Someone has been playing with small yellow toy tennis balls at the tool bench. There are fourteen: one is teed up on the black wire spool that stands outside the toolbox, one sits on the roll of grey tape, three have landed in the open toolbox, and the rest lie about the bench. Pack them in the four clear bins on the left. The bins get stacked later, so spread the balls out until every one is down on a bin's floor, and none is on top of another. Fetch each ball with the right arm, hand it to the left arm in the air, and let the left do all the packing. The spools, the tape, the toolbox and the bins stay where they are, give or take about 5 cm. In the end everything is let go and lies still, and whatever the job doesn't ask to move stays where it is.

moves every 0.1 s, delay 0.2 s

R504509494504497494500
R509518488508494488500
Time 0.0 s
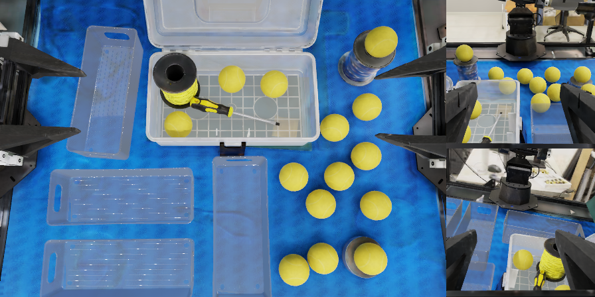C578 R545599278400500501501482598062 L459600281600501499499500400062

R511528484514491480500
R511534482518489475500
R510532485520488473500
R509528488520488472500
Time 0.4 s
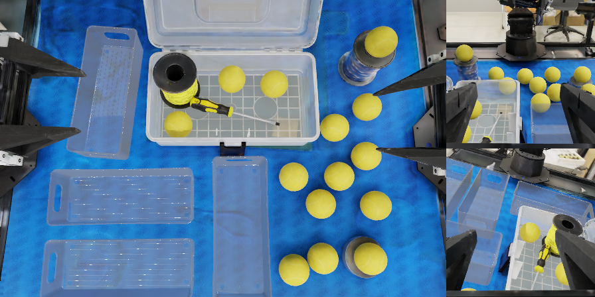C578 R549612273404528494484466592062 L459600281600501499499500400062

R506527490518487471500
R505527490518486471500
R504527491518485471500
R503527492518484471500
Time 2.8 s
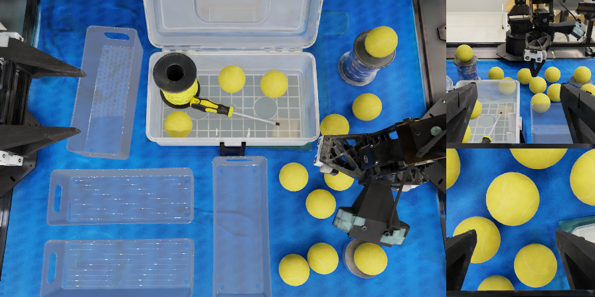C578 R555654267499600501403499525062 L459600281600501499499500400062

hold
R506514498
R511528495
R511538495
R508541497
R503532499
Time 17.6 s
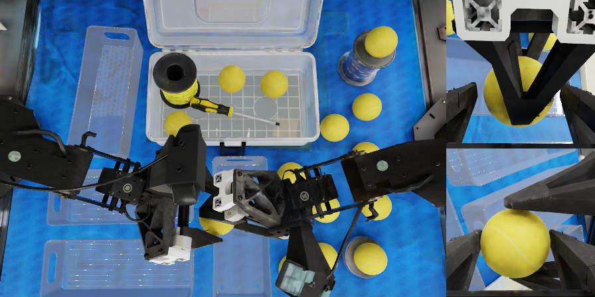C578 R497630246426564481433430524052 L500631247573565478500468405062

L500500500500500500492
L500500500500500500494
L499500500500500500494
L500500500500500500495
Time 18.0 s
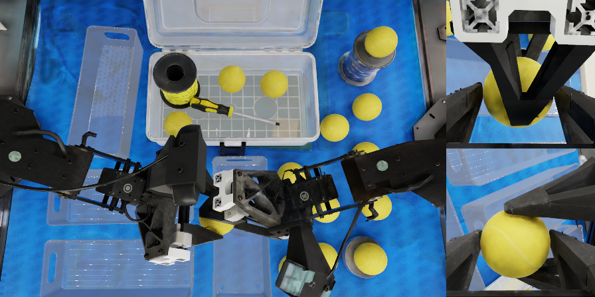C578 R497630246426564481433430524052 L500631247573565478500468405053

R501500500499500500514 L499500500500500500505
R501500500500500500510
R512493500502498500507 L485504496502504502500
R524488500505495498500 L471508492504509503500
R536491493513486496500 L458512487510518508500
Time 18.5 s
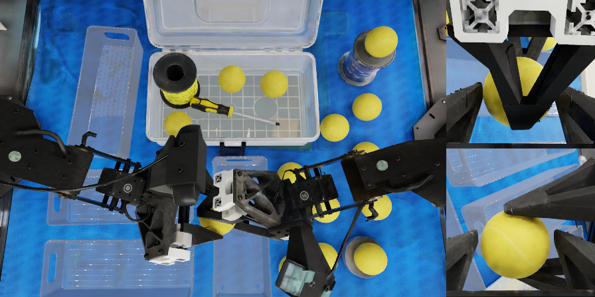C578 R497630247426564481433430524061 L499631247572565478499469405053

R542499483519477493500 L452515481514526513500
R541507477522472491500 L452516480516531516500
R539511477523471490500 L454515481515532516500
R535513480522470490500 L459512482514533516500
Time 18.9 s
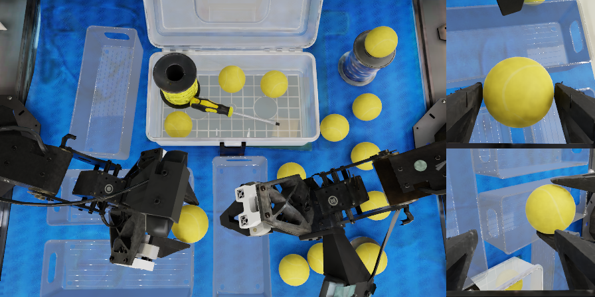C578 R508628243435573479427432493061 L485636243556578472473485405053

R531511480521469491500 L461509482513534515500
R527510481520469492500 L463510483511534516500
R525513481519469491500 L463513484510535517500
R525517481518468491500 L463514484509535517500
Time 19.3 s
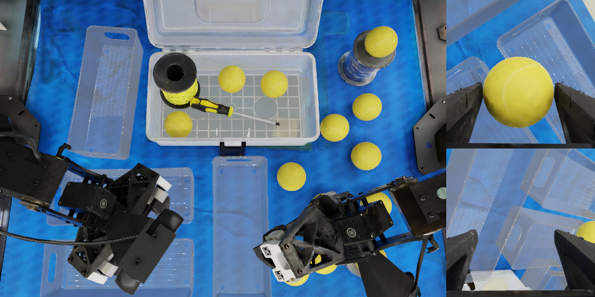C578 R519633236451585480431449449061 L472640238528591469437493422053

R524519482518467490500 L463513484507536517500
R523523482517466490500 L461514483506536517500
R523525482516466490500 L460514483505536518500
R521529484514468490500 L460515483503534517500
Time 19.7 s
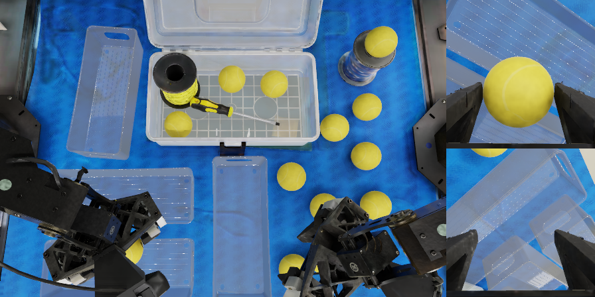C578 R528640230471594485459473413061 L458645233492596475409483461053

R518531485513470490500 L460516484502532516500
R513532489510476491500 L465517486501526513500
R508531493508480492500 L469518488501521511500
R505521496505489495500 L480511492500512507500
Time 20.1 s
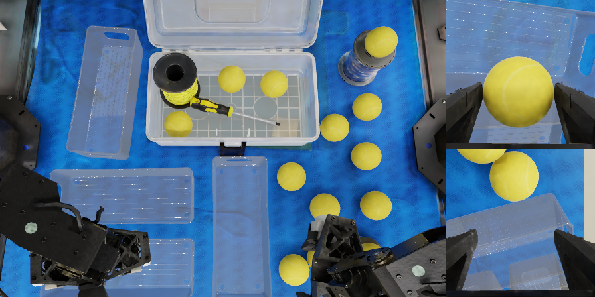C578 R532649225484598491486488402061 L447651228471594484405470493053

R504509498502495497500 L488505496500505505500
R504503498501497499500 L493501498
R504501500 L494500499
R504501500 L495500499
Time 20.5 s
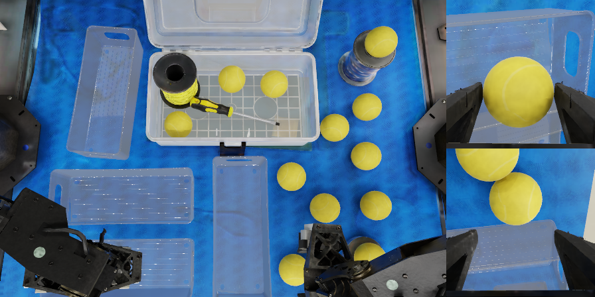C578 R532654224488599493493492401061 L443653227465593487406465503053

R504501500 L495500498
R503501500 L496501499
R503501500 L497500499
R502501501 L498500499
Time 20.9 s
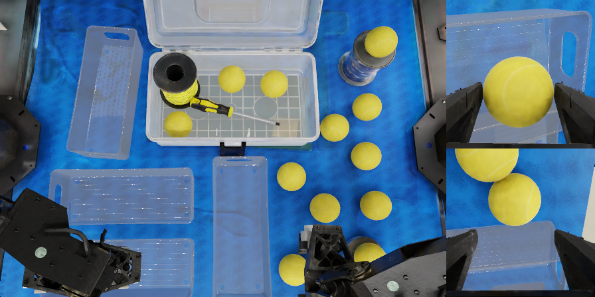C578 R533654224488599493495492400061 L442653227464592487407464503053

R502501501
hold
hold
hold
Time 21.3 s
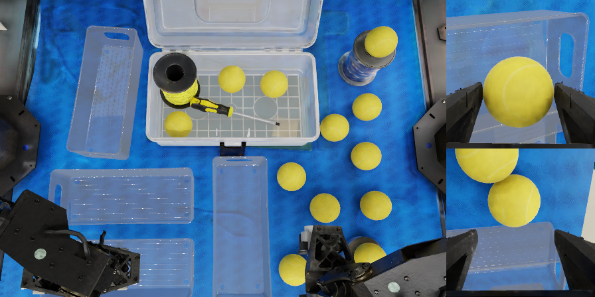C578 R533654224489599493496493400061 L442653226464592487407464503053

hold
R503515503 L493513500
R506530505 L487525500
R502538503 L485533498
R498538499 L485535497
R495529497 L490527496
R493521495 L493520496
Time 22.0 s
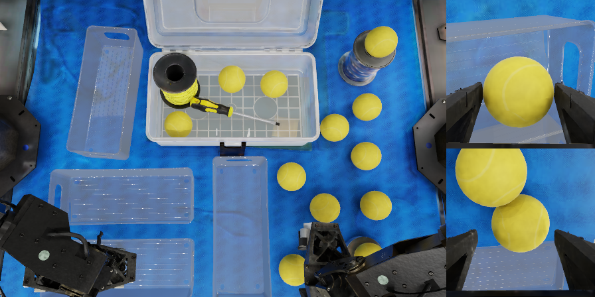C578 R534664225488599493496493400061 L438663225464592487407464503053

R495512496 L497511498
R495504496 L497506500
R495500497 L498503502
R495499497 L498502502
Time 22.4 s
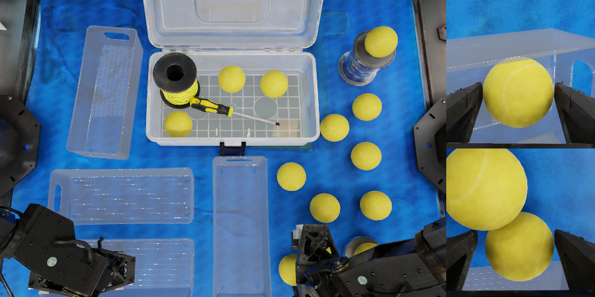C578 R533670224490599494496493400061 L437667224464592487407464503053

R495498497 L498502502
R497499499 L497502502
R498499499 L498502502
L499501501
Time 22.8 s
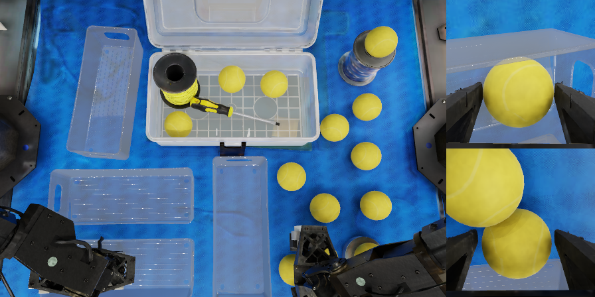C578 R532670224489599493496493400061 L437668224463592487407464503053

hold
hold
hold
R500500500500500500485 L500500500500499500514
R500500500500500500485 L500499500500499499510
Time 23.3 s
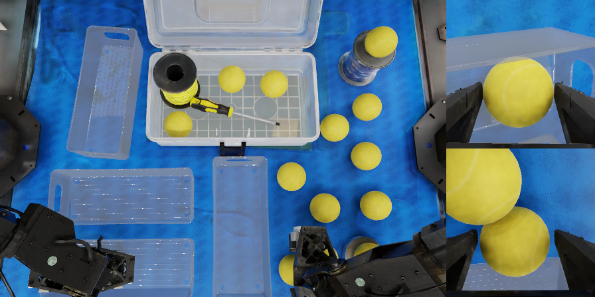C578 R532670223489599493496493400061 L436668224463592487407464503053

R500499500500500500491 L500499500500499500507
R500499500500500500495
R502484501499502501495 L507484502500495498500
R503469503498505502495 L514469504499491496500
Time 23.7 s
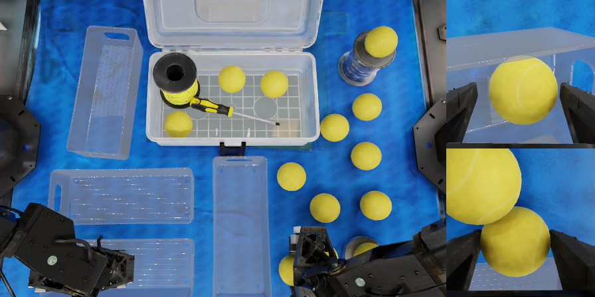C578 R532670223489599493496493400052 L436668224463592487407464503062

R499453508493517506505 L524456508498480490500
R496447512488528509500 L533451512497470485500
R491455519485534510500 L535455515495465482500
R486464523485536510500 L533463517494464482500
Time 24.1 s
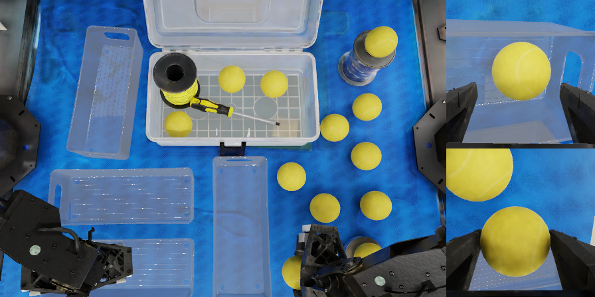C578 R532657224482598489479485403052 L442656226475595480406471483062

R482475525484536509500 L532469517493463483500
R481480525483535509500 L532473518492463483500
R478484525482535509500 L532476518490463484500
R476486525481535509500 L532477519489464484500
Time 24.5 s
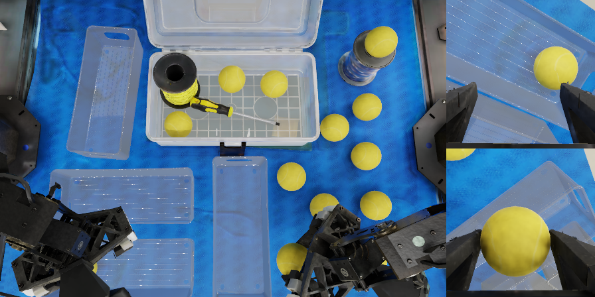C578 R526646231463591482444462426052 L453644231506595468419486443062

R474488524480533509500 L533479520488464484500
R473489523478532509500 L534479521487464484500
R469488522476532509500 L536480522485465485500
R467487521476532509500 L538480523484465484500
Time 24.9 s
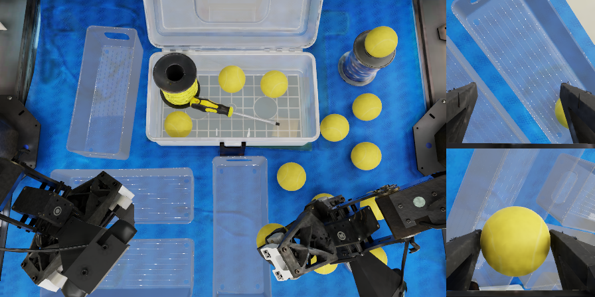C578 R515641240443580479425439472052 L464636238542584465455485412062

R462484518476529509500 L543482525484466485500
R459484516477526509500 L547482525484469484500
R459480511484518507500 L553489518490478488500
R461478507491511504500 L557498510496487493500
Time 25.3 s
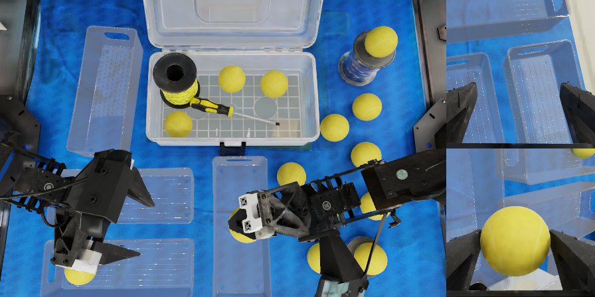C578 R504636245430568480429431512052 L477630245566570471488471405062

R475485504496506502500 L554499503500494496500
R487492502497503501500 L548498501501496497500
R495497502 L532496502500498497500
R497498502 L518495502
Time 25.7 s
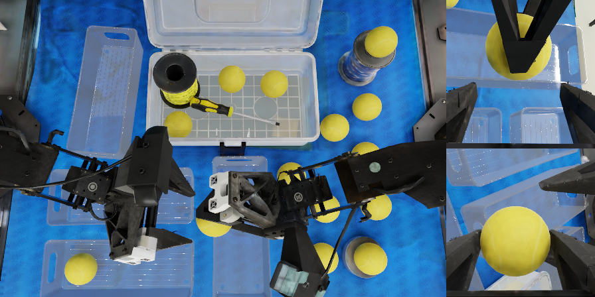C578 R495631246426565481433430523052 L493632247571566477499468405062

R497497502 L510494502
R497497503 L508493502
R497497502 L508493502
R498499501 L506496502
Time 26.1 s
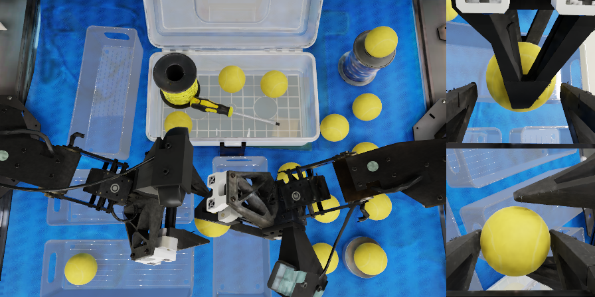C578 R495631246426565481433430524052 L496632246572566477499468405062

L503498502
L502499501
hold
hold
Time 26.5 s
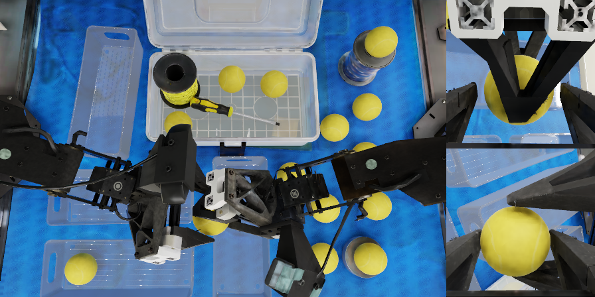C578 R494631247426564481433430525052 L497631247573565477499468405062

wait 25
L500499500500500500485
L500499499500500500485
L500500500500500500492
L499500499500500500494
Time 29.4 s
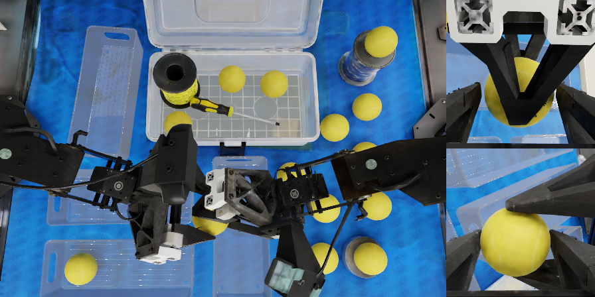C578 R494631247426564481433430525052 L498631247573564477498468405053

L500500499500500501494
L499500499500500501494
L499500499500500500504
hold
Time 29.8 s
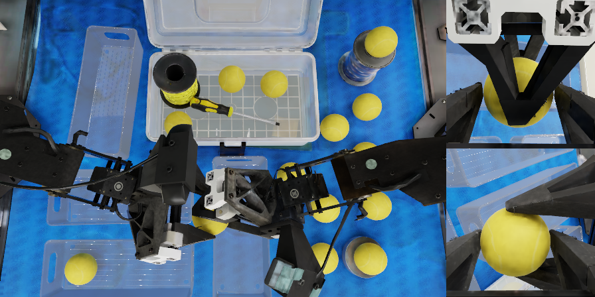C578 R494631247426564481433430525052 L498631247573565477499468405053

R501500500500500500514
R501500501500500500510
R510494502501500500507 L487503496503504500500
R519489503502499499500 L474507493506508501500
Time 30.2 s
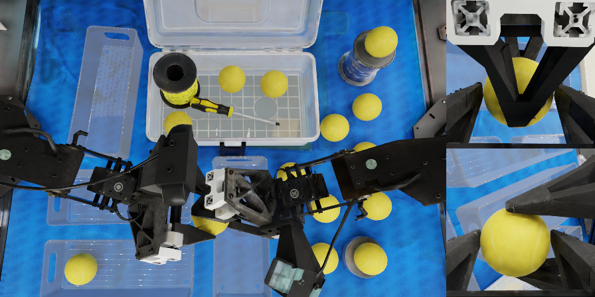C578 R494631247426564481433430525060 L498630247573565477499468405053

R538495497507492495500 L464508485515517502500
R551506490512486491500 L462508481523525503500
R557516483516480488500 L464509481526529503500
R557521483518478486500 L466511482527530504500
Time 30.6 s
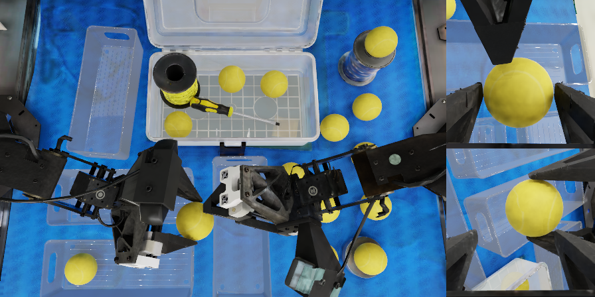C578 R503629246430569481429431516061 L489632243568569476482484403053

R553523485518477486500 L470512484526530503500
R550524485518476486500 L473512483526531503500
R548525486517475485500 L476511483524532503500
R547525487517475485500 L478512482524532503500
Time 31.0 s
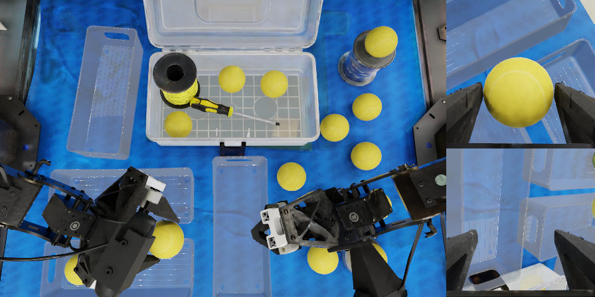C578 R523637239450584480419446476061 L477637237555580477442517420053

R547526487515475486500 L481517483523532503500
R547528486515474486500 L483521482522533504500
R544530488513475488500 L488526484521531504500
R542532489512477488500 L492529485519529504500
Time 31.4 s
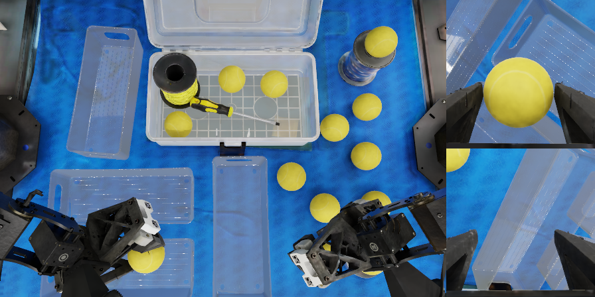C578 R535642234466592483424462448061 L471641232545587480418532453053

R533531492509483491500 L497529488515524504500
R527530494508486492500 L501529491512519504500
R518522498505492494500 L502518495507510503500
R511514502503496496500 L500509497503504502500
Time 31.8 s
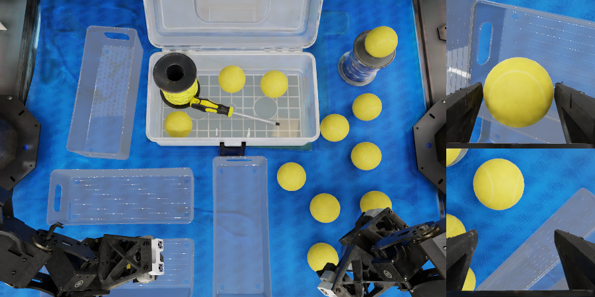C578 R545651229478597486435475429061 L470651228536592485407535489053

R508509503502498498500 L499502498
R507508504503498498500 L498501498
R507507504503498498500 L498501498
R507506504502498498500 L498501498
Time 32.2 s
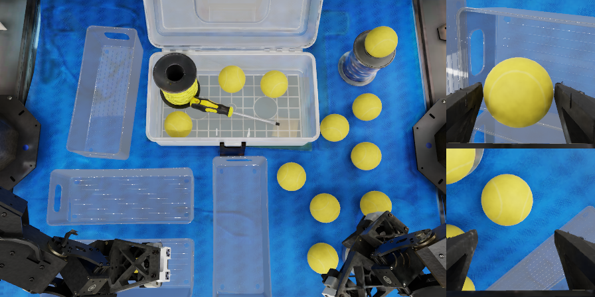C578 R546653229480597487436476427061 L470653227535593486406534493053

R506505503502499498500
R504504502
R502502501
hold
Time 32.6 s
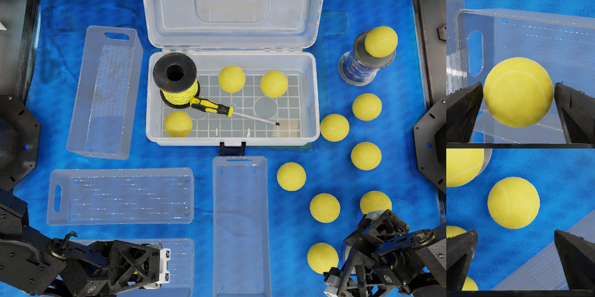C578 R548654230481597488437479426061 L470653227534593486406534493053

hold
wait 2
R497514499 L505513498
R495528497 L509526495
R493534496 L512532495
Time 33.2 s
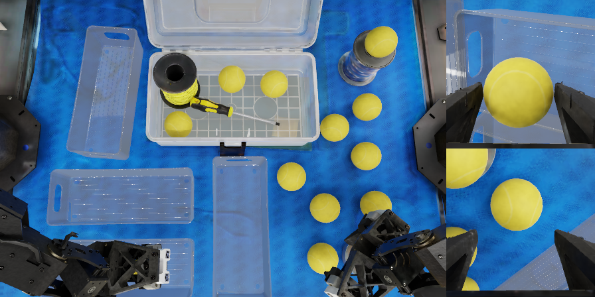C578 R548657229482598489437480425061 L471656226534593486406533494053

R493535496 L514532495
R494526497 L512524497
R496518498 L508517499
R498509499 L506508502
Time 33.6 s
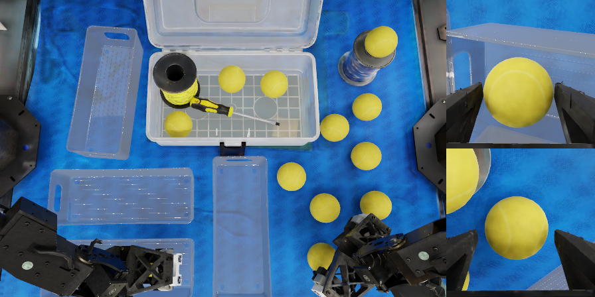C578 R546667228482598489437480425061 L474666224533593486406533495053

R499503500 L504502502
L504499502
L503499503
L503499504
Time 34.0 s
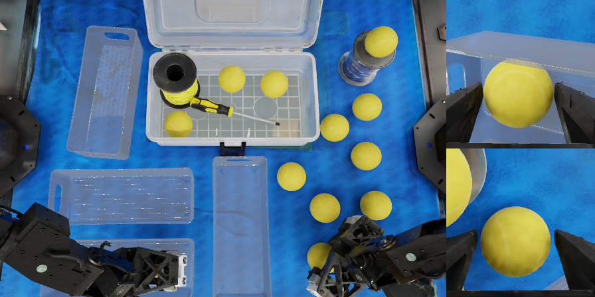C578 R546670228482598489437480425061 L475668224534593486406533495053

L503499503
L502499503
L502499502
hold
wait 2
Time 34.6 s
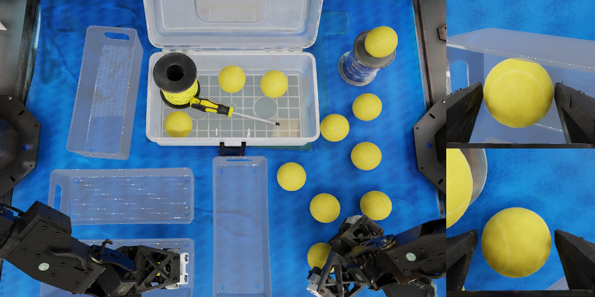C578 R546670228482598488437480425061 L475668224534593486406533494053

R499499500500500500485 L500499500500500500514
R500499500500500500485 L500499501500500500510
R500499500500500500491 L500499500500500499507
R500499500500500500495 L499498500
R501487501499500500495 L494483502498497499500
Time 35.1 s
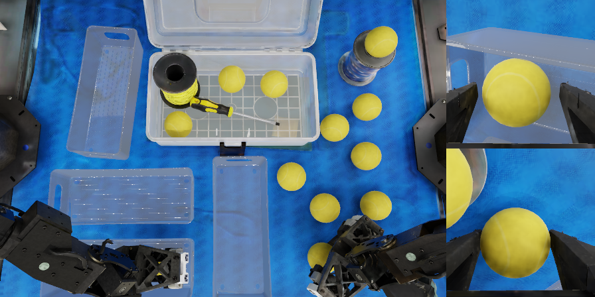C578 R546670228482598488437480425052 L475668224534593486406534494062

R503476503499501501495 L489468505496494499500
R492465509495510505505 L493459512489482498500
R481460515491519509500 L498459517483472498500
R473463519487525511500 L506464520480466497500
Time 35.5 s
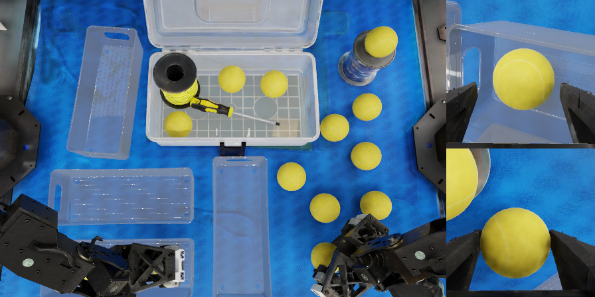C578 R546663228480597487435477427052 L474659225538591484408535482062

R470468520485527512500 L510469521479465497500
R469472519484527513500 L514474520477466497500
R469473517484526514500 L515477520477467497500
R469473516483525514500 L517478520475467498500
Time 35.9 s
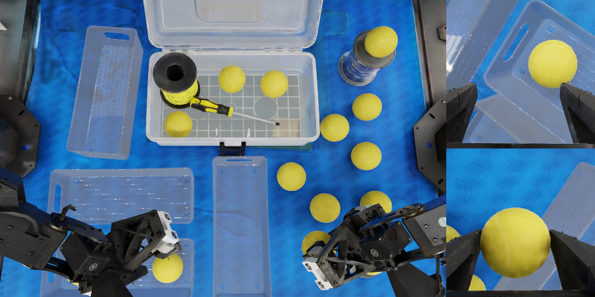C578 R537652235462590480421457456052 L478646232549585479428526436062

R468473517482524514500 L517480520475468498500
R465472518481524514500 L520480520474469498500
R463471519480524514500 L522480520474469497500
R462471517482521513500 L528480522473470497500
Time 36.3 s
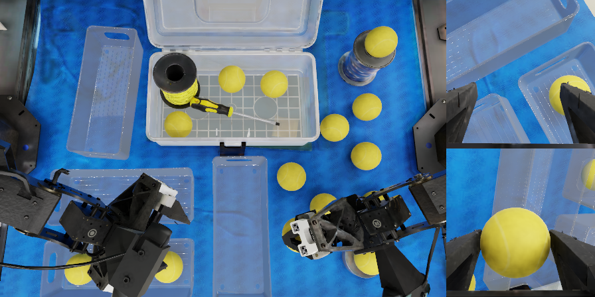C578 R526643240442578477421439491052 L485637239561576476462502408062

R461472516484519511500 L533480523473471497500
R463474510490513508500 L544485517481479497500
R465476505495507505500 L553494510490487498500
R476484501498503503500 L551502503496493499500
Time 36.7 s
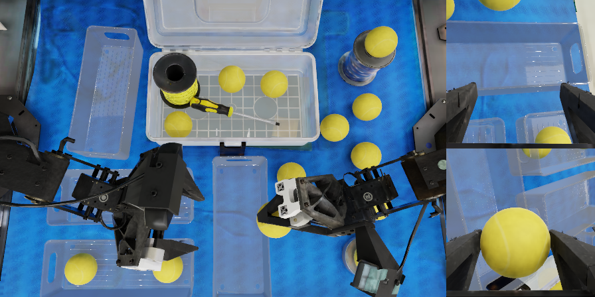C578 R515635246428566478430431520052 L496630246572566477496472404062

R486491501 L545504500499496499500
R492493500 L528503499
R493494501 L513502499
R493494501 L505501500
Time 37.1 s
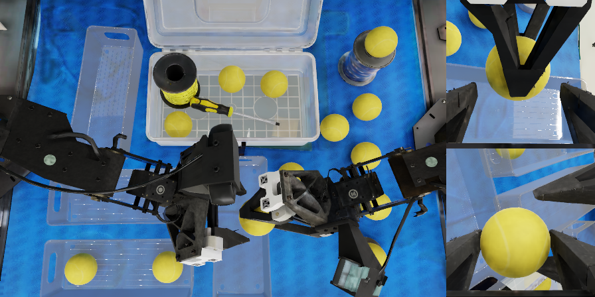C578 R511632246427565479432430521052 L511630247574565480503468405062

R493494501 L503502500
R494495500 L503501500
R497497500 L502501500
R498498500
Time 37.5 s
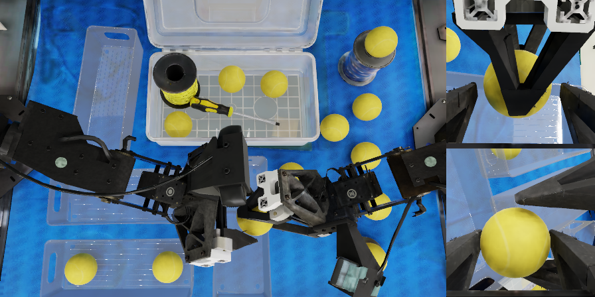C578 R510631246426564479432430522052 L512631247574565480503468405062

hold
hold
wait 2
L500499500500500500485
L500499500500500500485
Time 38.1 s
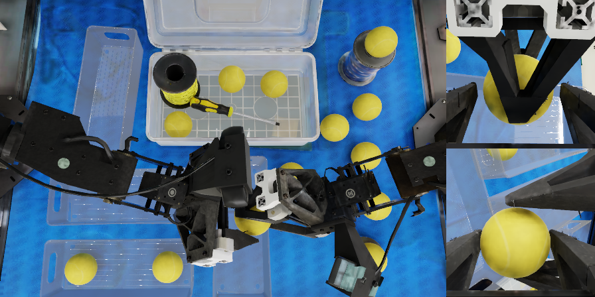C578 R509631246426564479433430523052 L512631247574565480502468405059

L500499500500500500492
L500500500500500500494
L500500500500500500494
L500500500500500500495
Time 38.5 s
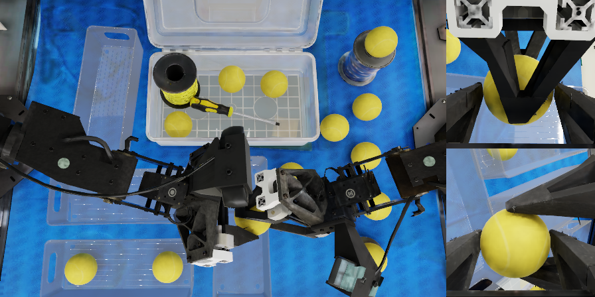C578 R509631246426564479433430523052 L512631247574565480502468405053

L500500500500500500505
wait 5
R500499500500500500514
R501499500500500500510 L499500500
R509494501501499499507 L484504495503505502500
R519489503 L468509490506510503500
R536493498505494495500 L454512485514520507500
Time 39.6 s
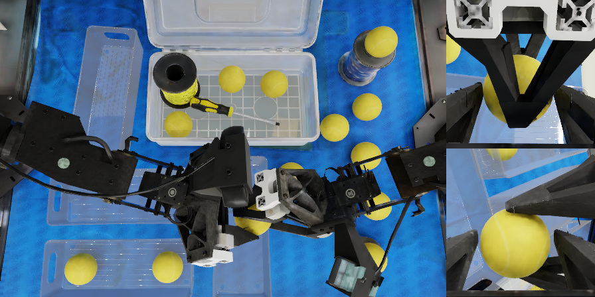C578 R510631246426564479433430523061 L512631247573565480501470405053

R552504492509488490500 L446514480520528510500
R560514484513483485500 L447515479522532512500
R562520481515480482500 L449515481522533512500
R560523482516479481500 L452515483521535513500
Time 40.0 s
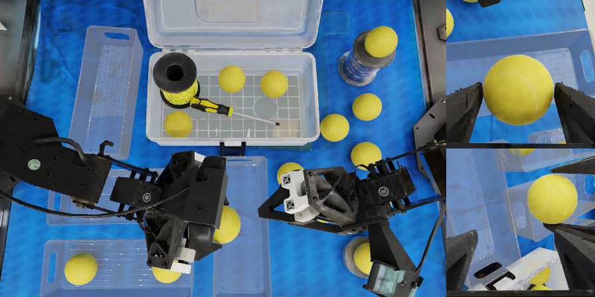C578 R523629245434572478425434509061 L497635242560576476474491404053

R557524484516478481500 L454515484520536513500
R554524485516477481500 L456514484518536512500
R553524486516477481500 L458510483516537511500
R552525485516476483500 L458511482514538512500
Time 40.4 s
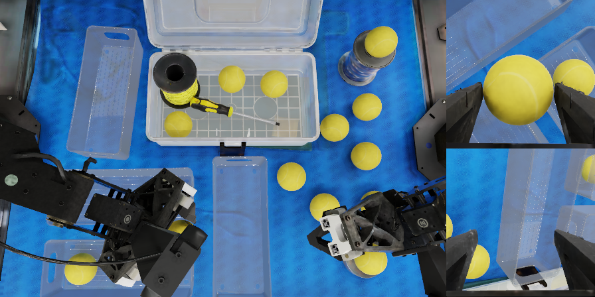C578 R541635238457588478415453477061 L481641238537590477435507425053

R550525485515476484500 L458513482514539512500
R545525487513477486500 L458517483512537512500
R542526488512479488500 L457519483510536512500
R535526491510483491500 L464521485507529510500
